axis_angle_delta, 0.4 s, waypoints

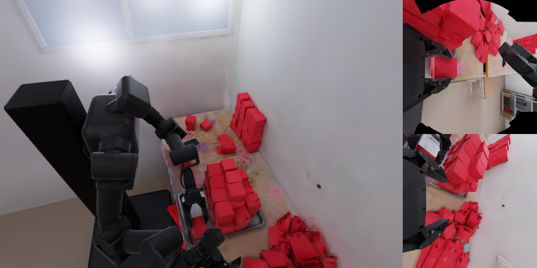R 378 -440 204, 75 31 -58, 39 -92 1, 108. L 270 -296 88, 8 -73 -68, -99 -10 0, 60. Camera 213 -674 1056, 13 70 -70, 98 -18 0

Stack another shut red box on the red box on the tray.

left position: 0.1 0.0 0.1; rotation: -0.81 -0.59 0.04 0.1; gripper: 7.9
